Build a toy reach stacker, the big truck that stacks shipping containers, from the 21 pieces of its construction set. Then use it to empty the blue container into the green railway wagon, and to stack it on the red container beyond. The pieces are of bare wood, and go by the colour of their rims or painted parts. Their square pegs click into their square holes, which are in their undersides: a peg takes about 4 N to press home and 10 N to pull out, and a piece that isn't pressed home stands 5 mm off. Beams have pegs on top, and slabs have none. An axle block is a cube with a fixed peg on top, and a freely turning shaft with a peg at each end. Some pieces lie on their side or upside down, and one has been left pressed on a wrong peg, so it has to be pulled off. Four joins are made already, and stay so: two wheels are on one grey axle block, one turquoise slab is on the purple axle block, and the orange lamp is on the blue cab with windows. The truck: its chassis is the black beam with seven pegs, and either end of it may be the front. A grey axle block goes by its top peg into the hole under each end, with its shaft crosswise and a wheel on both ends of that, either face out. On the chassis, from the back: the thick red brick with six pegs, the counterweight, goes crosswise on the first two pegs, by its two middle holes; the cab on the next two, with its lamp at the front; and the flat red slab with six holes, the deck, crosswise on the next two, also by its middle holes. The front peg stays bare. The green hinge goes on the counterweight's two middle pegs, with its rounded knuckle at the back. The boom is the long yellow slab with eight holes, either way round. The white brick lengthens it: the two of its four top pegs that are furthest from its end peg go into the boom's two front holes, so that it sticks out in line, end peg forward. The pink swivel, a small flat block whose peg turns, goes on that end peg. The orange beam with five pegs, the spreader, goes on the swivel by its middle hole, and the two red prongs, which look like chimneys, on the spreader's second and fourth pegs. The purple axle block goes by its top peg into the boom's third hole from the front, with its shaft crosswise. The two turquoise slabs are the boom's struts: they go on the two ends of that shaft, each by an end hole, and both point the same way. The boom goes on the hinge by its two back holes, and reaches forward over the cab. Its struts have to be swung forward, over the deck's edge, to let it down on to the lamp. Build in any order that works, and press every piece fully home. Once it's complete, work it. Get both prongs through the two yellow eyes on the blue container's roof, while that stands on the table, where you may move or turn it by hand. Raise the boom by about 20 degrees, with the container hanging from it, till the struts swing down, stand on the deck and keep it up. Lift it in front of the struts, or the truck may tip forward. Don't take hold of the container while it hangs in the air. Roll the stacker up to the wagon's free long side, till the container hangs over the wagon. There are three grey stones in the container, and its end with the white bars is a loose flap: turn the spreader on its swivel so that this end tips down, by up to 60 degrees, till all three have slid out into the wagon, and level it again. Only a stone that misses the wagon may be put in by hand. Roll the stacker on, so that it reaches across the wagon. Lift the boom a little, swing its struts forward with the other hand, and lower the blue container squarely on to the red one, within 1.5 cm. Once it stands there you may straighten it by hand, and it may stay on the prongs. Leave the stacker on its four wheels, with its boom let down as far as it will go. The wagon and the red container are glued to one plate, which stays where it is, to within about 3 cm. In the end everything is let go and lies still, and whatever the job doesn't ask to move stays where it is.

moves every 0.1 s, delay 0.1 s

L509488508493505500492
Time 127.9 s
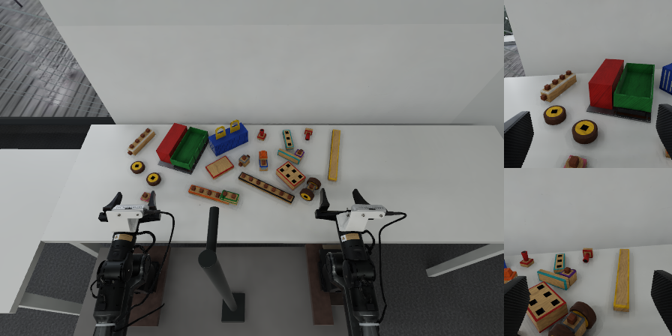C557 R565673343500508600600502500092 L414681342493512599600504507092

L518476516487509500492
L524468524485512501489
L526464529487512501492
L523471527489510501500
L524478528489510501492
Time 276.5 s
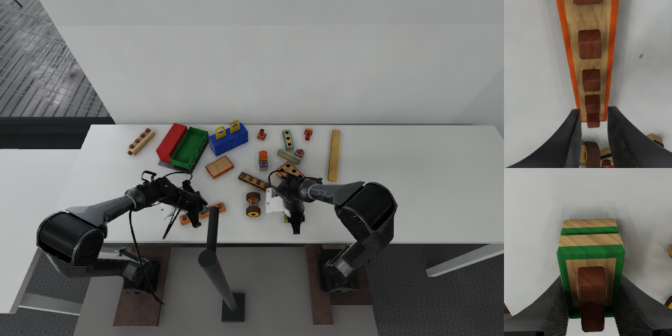C557 R542721339526596503498498600031 L463711345544588515467500594019

R503502498
R503501498
R502501498
R502501498
R502501499
R502501499
R502501499
R502501499
R502501499
R502501499
R502501499499500499522
R502501499499500499522
R502501499499500499517
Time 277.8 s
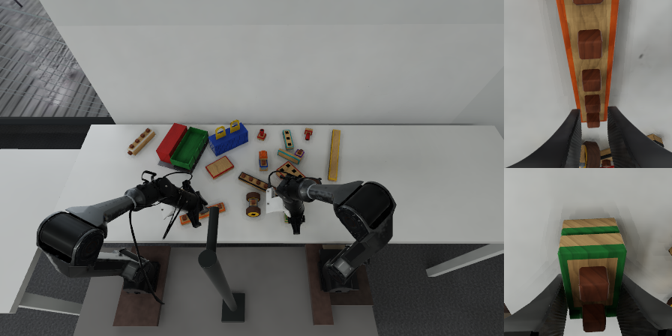C557 R543722338528596501498499600049 L463711345544588515467500594019

hold
R499498500
R499498500
R499498500
R496490500
R493482501501500502500
R489470501
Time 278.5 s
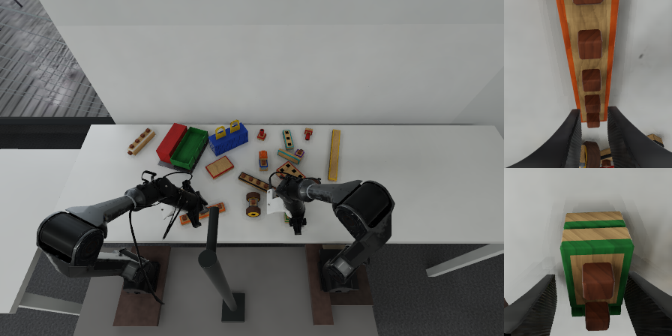C557 R544720338529596501498500600051 L463711345544588515467500594019

R485462501
R486458502506502506500
R488457504512505509500
R486467508512513510500
R483477512509519510500
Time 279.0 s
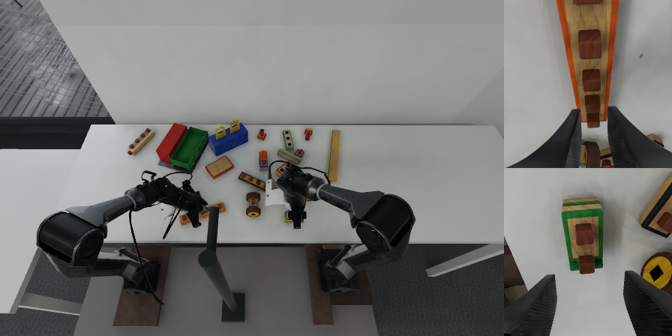C557 R540705340523597508504491599051 L463711345544588515467500594019

R481485516506522510500
R479489517505523511500
R480492518504524510500
R480494518503525510500
R479495519503525510500
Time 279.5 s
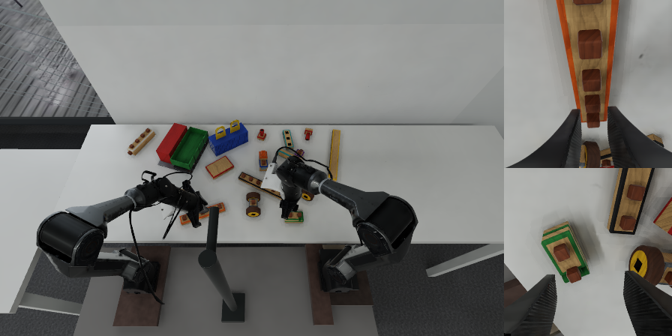C557 R534700345516598508536486592051 L463711345544588515467500594019

R479495520503525510500
R479495521503525510500
R479495522502525510500
R480494523502525510500
R480494524502526511500
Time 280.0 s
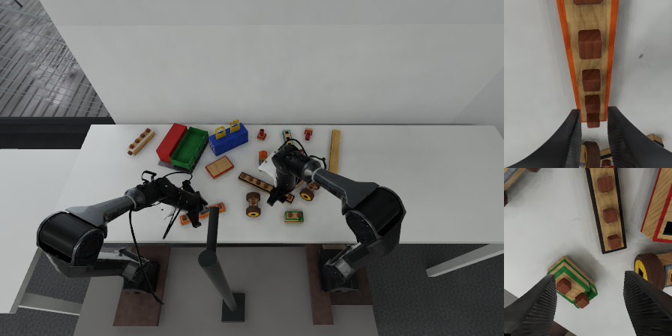C557 R528700352510599505566490574051 L463711345544588515467500594019

R480494524502526511500
R480494524502526511500
R480493525502525511500
R481493525503525511500
R481492526503525511500
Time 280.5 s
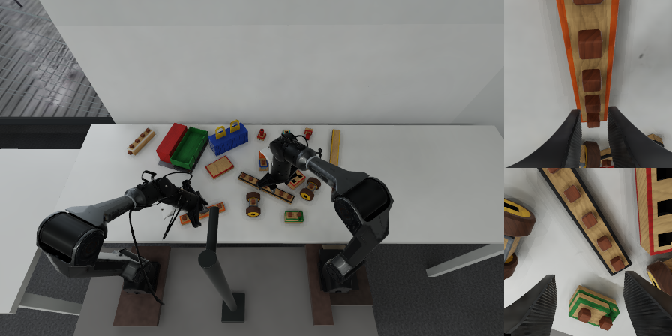C557 R523700360503600502588496547051 L463711345544588515467500594019

R481492527502526511500
R481491528502526512500
R482490528502526512500
R483490528502526512500
R483489529503526512500
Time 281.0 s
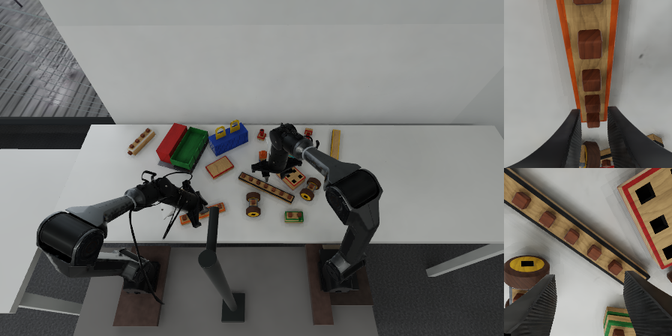C557 R519700369496600501599504514051 L463711345544588515467500594019

R483489530502526512500
R483488530502526512500
R484487531502525512500
R485486530503525513500
R485486531503526513500
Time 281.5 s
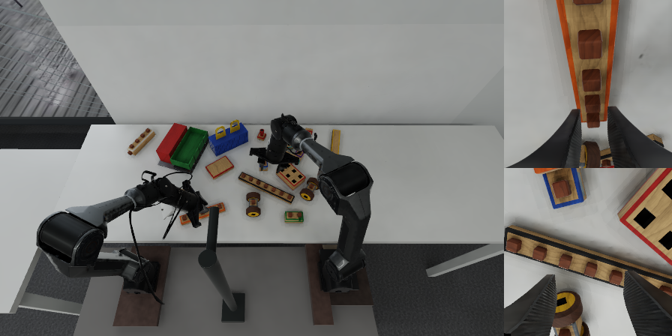C557 R517701378488599501597512479051 L463711345544588515467500594019

R485485532503526513500
R486484532502526513500
R487483533502526514500
R487482533502526514500
R488481533502525514500
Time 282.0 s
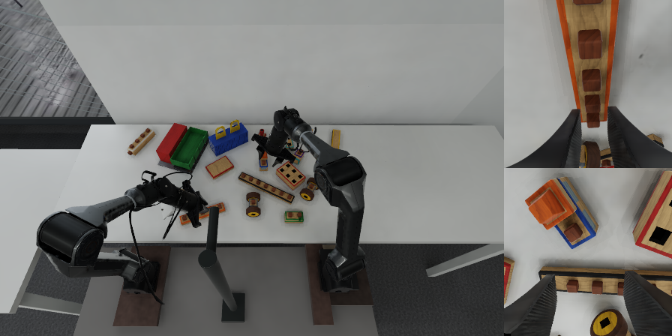C557 R515702388480598502583518447051 L463711345544588515467500594019

R488481533502525514500
R489480533503525514500
R490479534502526514500
R490478534502526514500
R491476534502526515500
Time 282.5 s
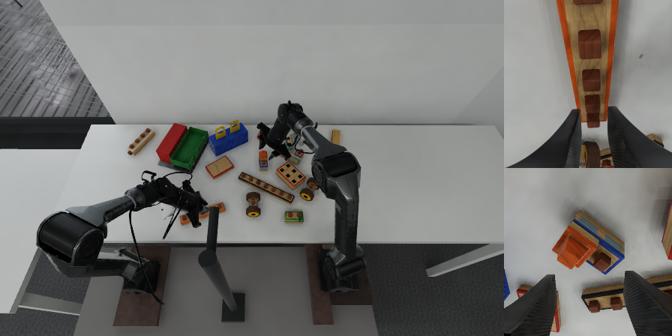C557 R514703399472596506558521421051 L463711345544588515467500594019

R492476534502525515500
R493475534502525515500
R493474534502525516500
R494473534502525516500
R494472534502525516500
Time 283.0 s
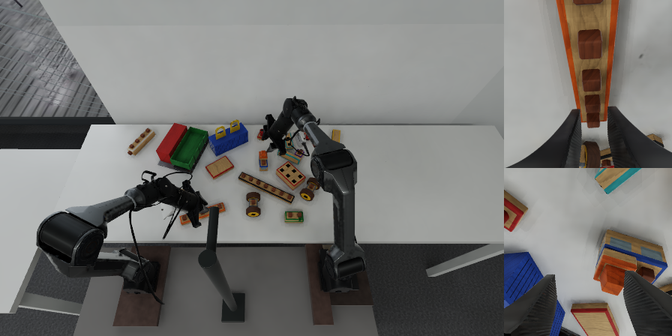C557 R515705409465593509526519405051 L463711345544588515467500594019

R496471534502525516500
R497470534502525517500
R498470533502525517500
R498469534502525517500
R498470535502525517500
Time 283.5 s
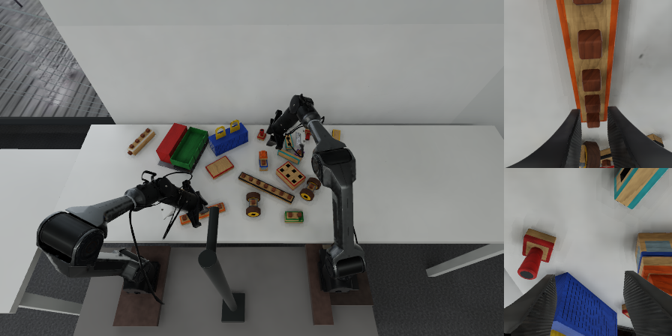C557 R518707418458590514492511401051 L463711345544588515467500594019

R498470535503524517500
R496468528505517514500
R494471523507513512505
R492473521509509510505
R491474520510508509500
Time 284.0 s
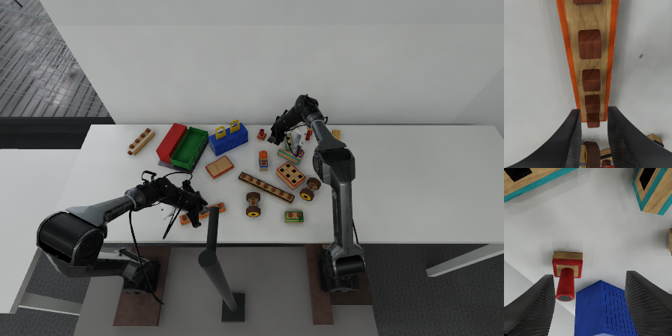C557 R520710424455587517471504404055 L463711345544588515467500594019

R492475518509507509500
R492474517509507508500
R493473517509507508500
R493472518509507508500
R493473518509507508500
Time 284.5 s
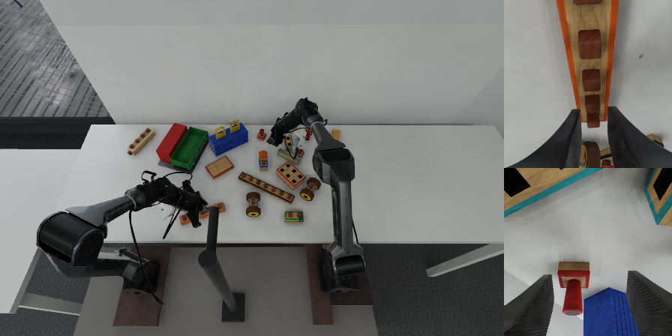C557 R520714425454587519468503405055 L463711345544588515467500594019

R493471517509507508500
R492468516509506507500
R492465516509505507500
R492464515509504507500
R492463515510504507500
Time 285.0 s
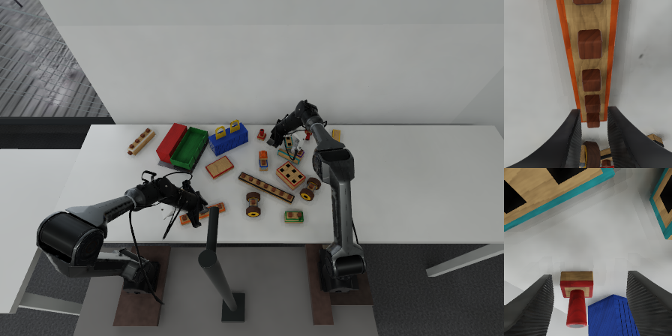C557 R520717425453587519465502406055 L463711345544588515467500594019

R492461515510504507500
R493465514509503505500
R496474510507502503500
R498485506504501502500
R499494502
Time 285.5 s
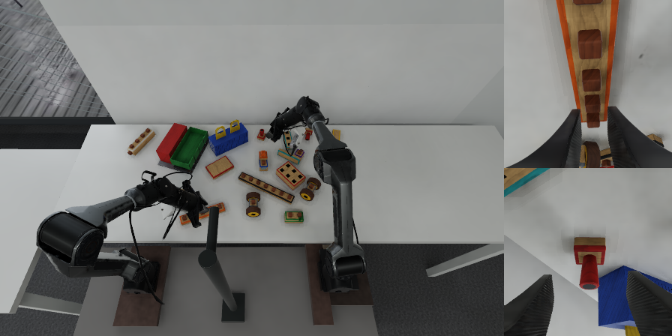C557 R519708429450582527462507408055 L463711345544588515467500594019

hold
hold
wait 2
R493514503496500499500
R487527505493500497500
R487528502492500497500
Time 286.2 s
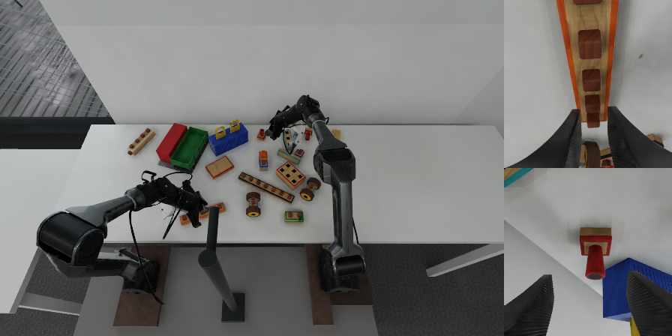C557 R518708432449582528461507408055 L463711345544588515467500594019

R486534499492499497500
R484534499493498497500
R487527501496498498500
R490522499497499498500
R494514498
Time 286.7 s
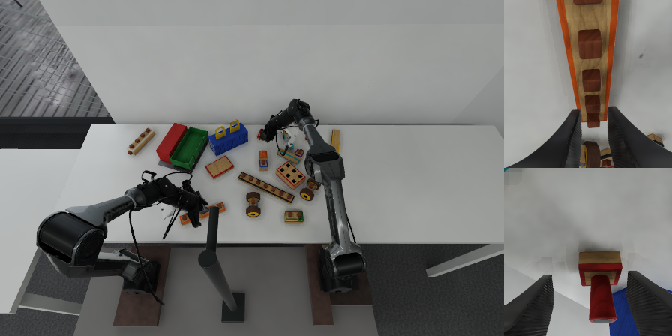C557 R513719434451584523461502408055 L463711345544588515467500594019

R497508498
R498505498
R498505497
R498505497
R498505497
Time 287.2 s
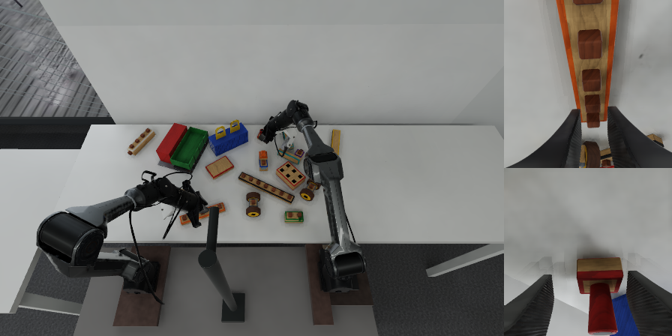C557 R513720434451584523460502408055 L463711345544588515467500594019

R498505497499499499460
R499503497499499499460
R500502497499499499460
R500502498499499500471
R500502498499500500471
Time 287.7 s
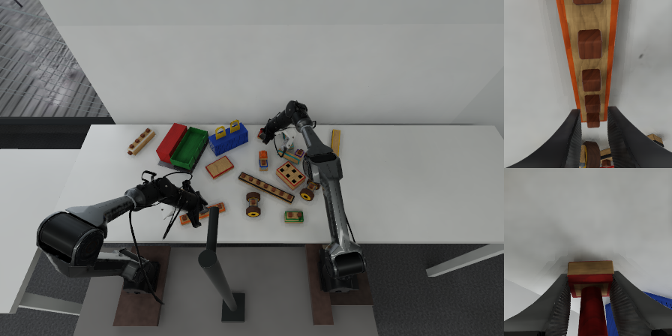C557 R512720433452585522461502408030 L463711345544588515467500594019

R500502498499500500471
R500502499
hold
R501491499504500502490 L486495500
R501481499510500504490 L472489499
R501476501513500504490 L466488498
R499462504512500504490 L465488495
R499451506509501503490 L465489494
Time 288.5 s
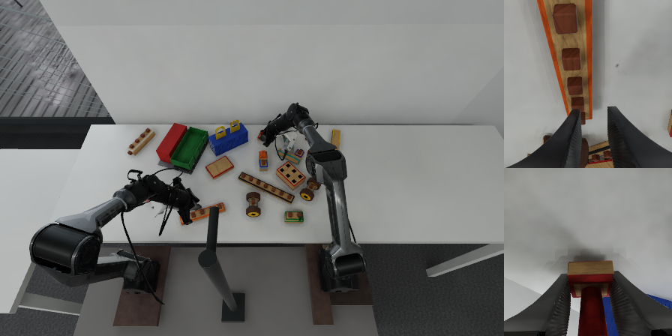C557 R512717431450582526463507407030 L454707346545588517465499594019

R499446505506501503490 L465489494
R492452493504499502490 L464487495
R486461482503496501490 L463486496
R484469477502495500490 L466487495498502500500
R478482472501493500490 L480492494497502499500
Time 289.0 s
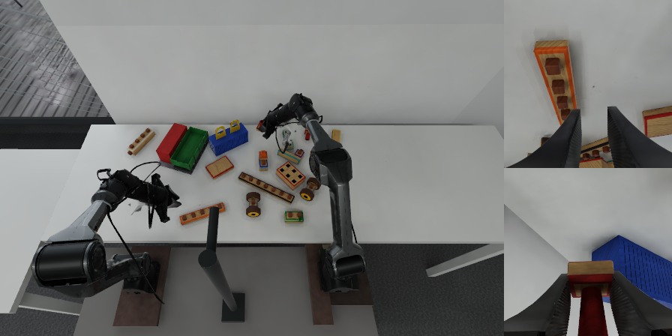C557 R509701427447580528465509407030 L438701346543588518465498594019

R476491468501492500490 L493497494497502499500
R476497468501492500490 L501500495497501498500
R474498469502492500490 L502501496498501498500
R473497470502492501490 L502501496498501498500
R473498471502492501490 L502501496498501498500
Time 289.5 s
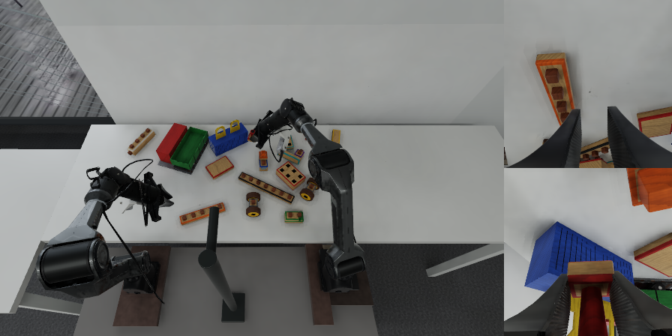C557 R499700411446582519478507403030 L435700346543589517467498594019

R473499471502492501490 L503501497
R473500470501493501490 L502501498
R473500470501493501490 L502501499
R473501469501493501490 L502501499
R473502469501492501490
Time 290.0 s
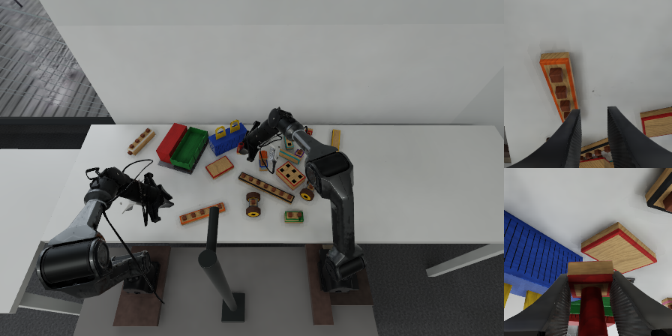C557 R489701397445583511490507401030 L436700345544588516467499595019

R474503469501492501490
R474503469500492501490
R474503468500493501490
R474504469500493500490
R473505468500493500490
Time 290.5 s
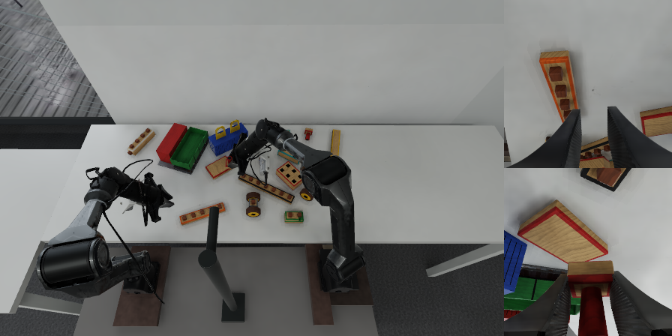C557 R479702382445584503503506400030 L436700345544588516467500594019

R473505468499492500490
R474506468499493500490
R475506468499493500490
R474506467499493500490
R474506468499493500490
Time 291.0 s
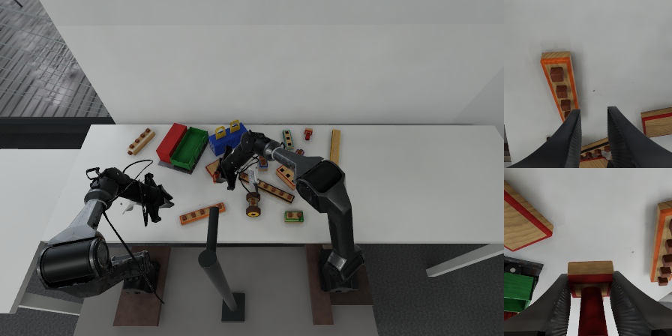C557 R468704367446584495516505401030 L436700345544588515467500594019

R474507467498494500490
R474507467498494500490
R475508468498494499490
R476509469498494499490
R477510472498494499490
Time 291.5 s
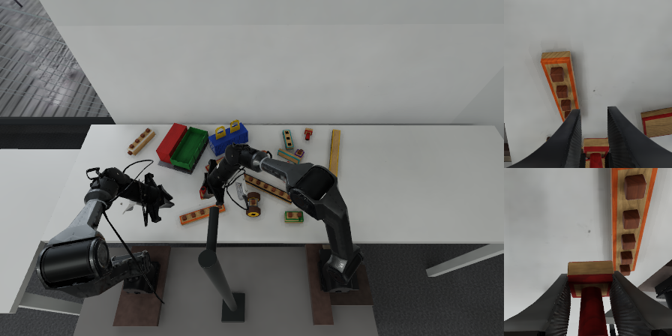C557 R458704351448584487527503404030 L436700345544588515467500595019

R480510478499495499490
R483509483499496499490
R487508487
R490511492500498499490
R493513495
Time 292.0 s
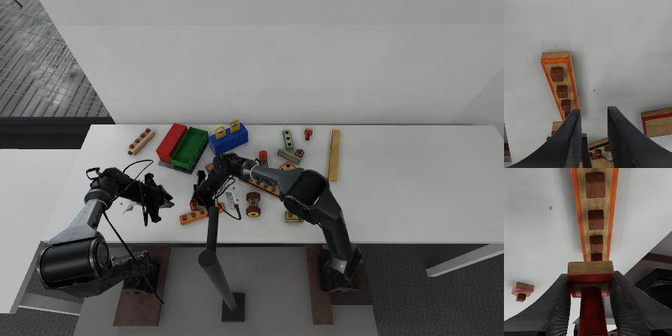C557 R452706342449584483534501406030 L436700345544588515467500595019

R493514498
R494514500500499500490
R494514499
R495515498
R494513498
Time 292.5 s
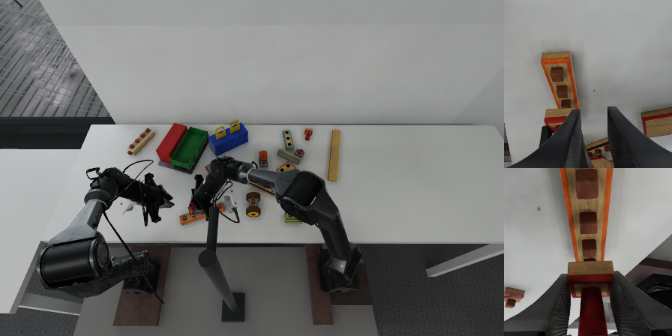C557 R451709341450585482536501407030 L436700345544588515467500595019

R495511499
R497510500
R498508501
R498508501
R498508501
R498508501
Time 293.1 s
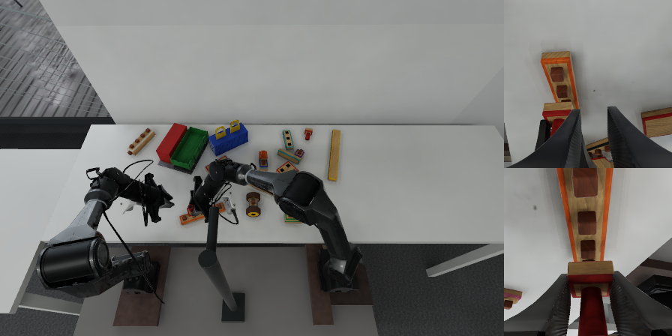C557 R450710341450585482536502407030 L436700345544588515467500595019

R498506500
R499504500
hold
hold
hold
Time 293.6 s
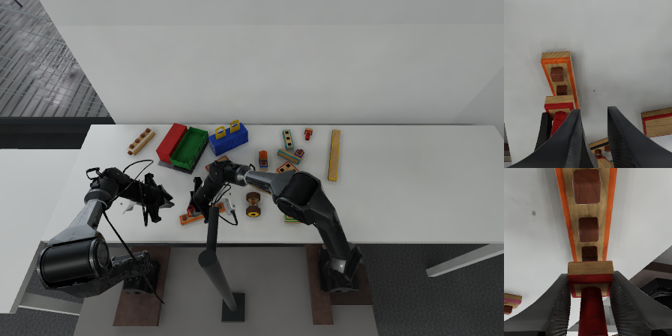C557 R450712341450585482535501406030 L436700345544588515467500595019

hold
R499502500500499499490
R498505500
R497505501501500499490
R498503501
R498502501
R500503502
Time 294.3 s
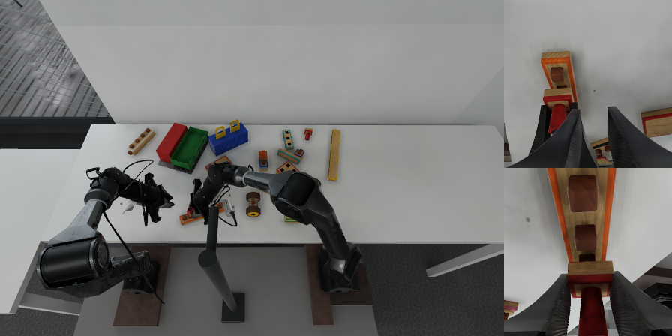C557 R449714340451585482536501407030 L436700345544588515467500595019

R501504501
R501504501
R502504500
R502504500
R502504500
R502504500
R502504500
R502503500
R502503500
R502503500
R502503500
R502503500
R502502500
R502502500
R502502500
R501502499
R501502499
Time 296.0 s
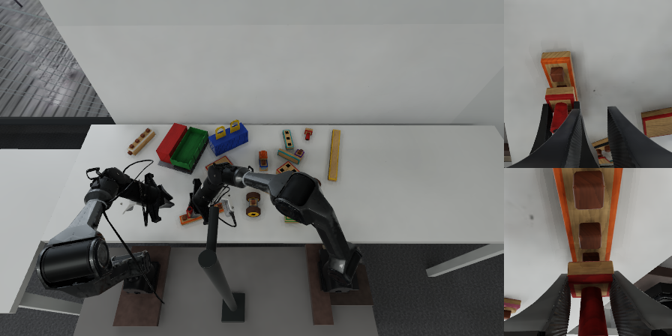C557 R449714341450585483535502406030 L436700345544588515467500595019

R501502499
R501502500
R501502500
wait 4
R501496500
R500491500499499499490
R501492499
R501493499
R500493499
R497488500
R497490501
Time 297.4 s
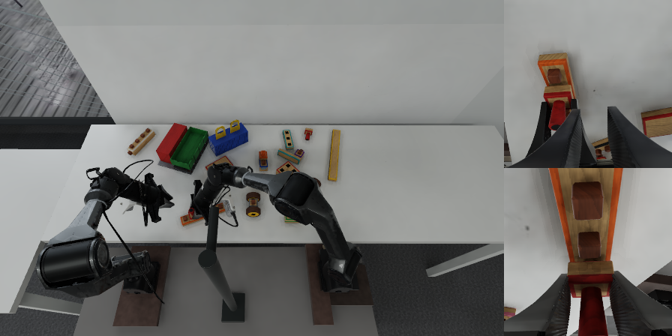C557 R450715340453586482537501407030 L436700345544588515467500595019

R496492502
R496493502
R497494502
R496494502
R495494502
R495494501
R495493500
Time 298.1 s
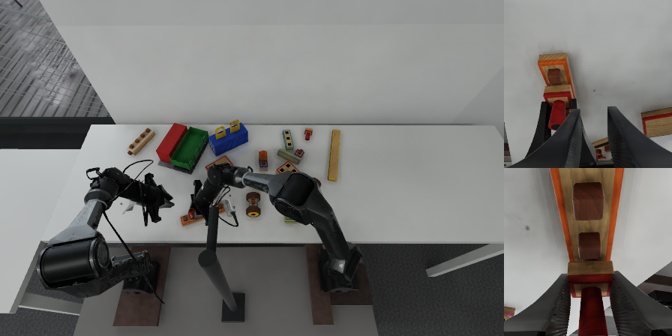C557 R450716340453586482537501407030 L436700345544588515467500595019

R496493499
R496493499
R497493499
R498493499
R499493499
R500493498
R499493500
R499492502
R499492503
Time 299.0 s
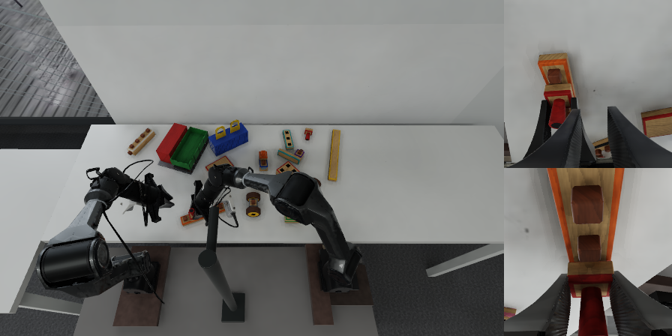C557 R450716340452586483537502407030 L436700345544588515467500595019

R498492503
R497492503
R496492503
R495491503
R494492503
R495492502
R497492501
R497492501
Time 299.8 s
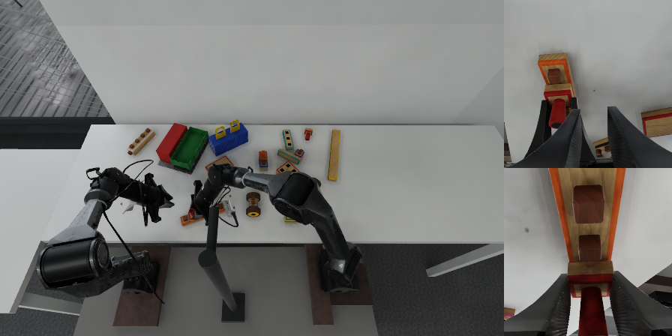C557 R450716340452586482537501407030 L436700345544588515467500595019

R497493501
R497493501
R497492501
R497492501
R497493501
R497493501
R497493501
R497494501
R497494501
R498495501
R498496501
R498497501
R499497501
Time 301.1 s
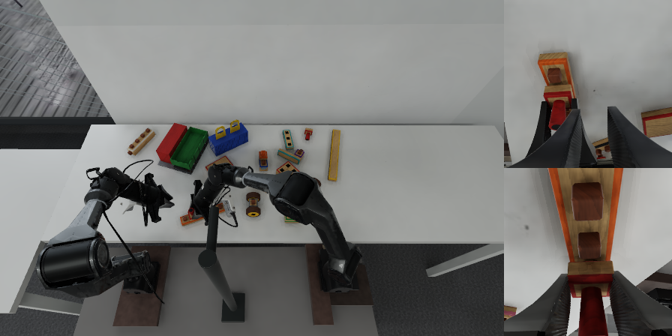C557 R450715340451586482536501407030 L436700345544588515467500595019

R499498501
R499498501
R499498501
R499498501
R499498501
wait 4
R501506499
R502512498500499498490
R505518496499499496490
R507523495499498495490
R509526495499498494490
R511529494498498493490
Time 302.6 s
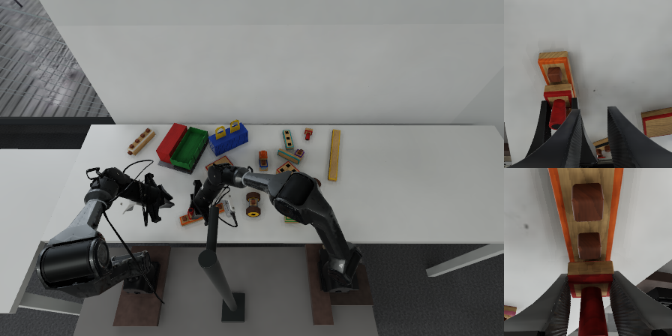C557 R450716340452586482536500407030 L436700345544588515467500595019

R510527494498498494490
R510525494499498494490
R510524494499498494490
R510524494499498494490
R506515496499498496490
R503507497500499499490
R501503498501499500490
R499499499501499501490
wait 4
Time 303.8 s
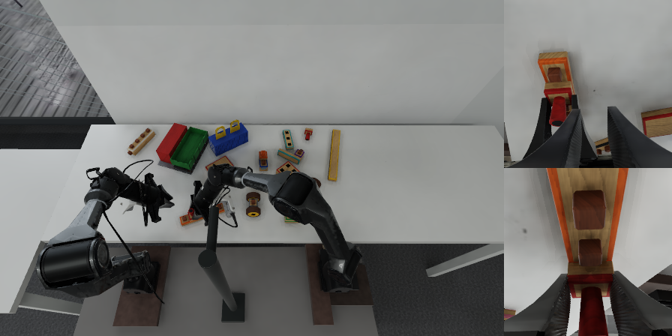C557 R450716340452586481536500407030 L436700345544588515467500595019

hold
hold
hold
R500501499500500500522
R500501499500500499522
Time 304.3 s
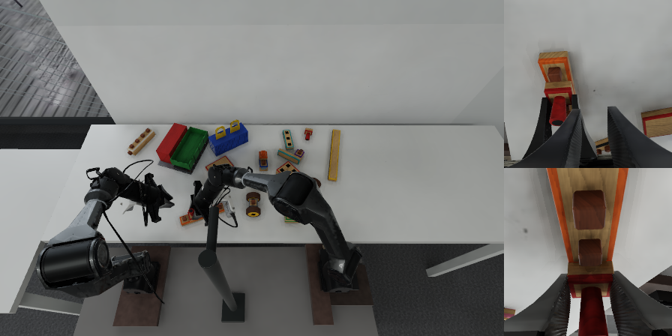C557 R450717340451585482537501407033 L436700345544588515467500595019

R500501499500500499518
R500500500
hold
hold
hold
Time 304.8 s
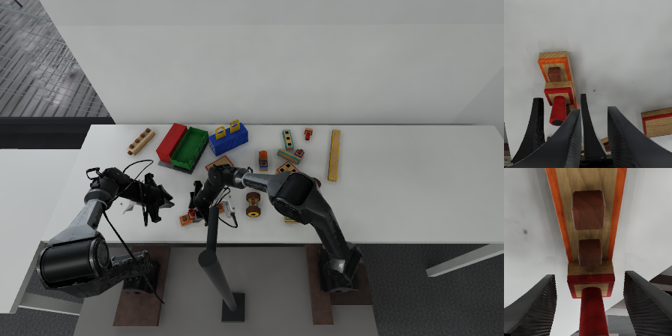C557 R450717340452586482536500407051 L436700345544588515467500595019

R504493502
R508486504
R514475505
R519466507
R525474519504498499500 L501501500502505501500
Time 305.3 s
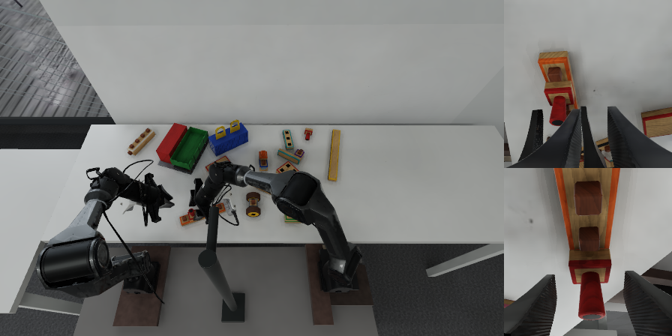C557 R452710341451585482537502407051 L436700345544588515467500595019

R528485529507496497500 L502501500503510502500
R528494535510494496500 L503501500505513502500
R528496537511493496500 L503501500506515502505
R527495538512492496500 L503500501506516502505
R527494537512493496500 L504500501506516502500
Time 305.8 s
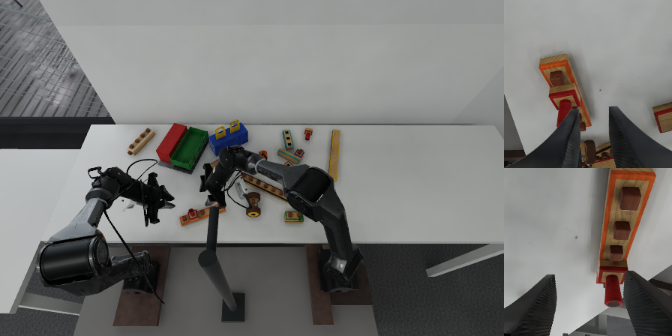C557 R462705354456589489543510410051 L437701344545589512484494598023

R527494538512493496500 L504499501506516502500
R527494538512492496500 L504498501507516502500
R527494538512492496500 L504498502507516502500
R527494538513492496500 L504498502507516503507
R528495539513492495500 L504498502507516503507
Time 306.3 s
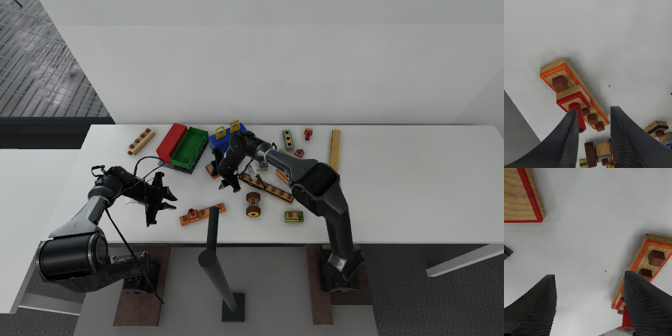C557 R473703368460592498552521418051 L439702343545589509506487599026

R528495538513492495500 L503499502506516503500
R528496539513493495500 L502499502506516503500
R528497540513493495500 L502499502507517503500
R528497540512493495500 L502499501507517503500
R529498540512492494500 L502499501507517503506
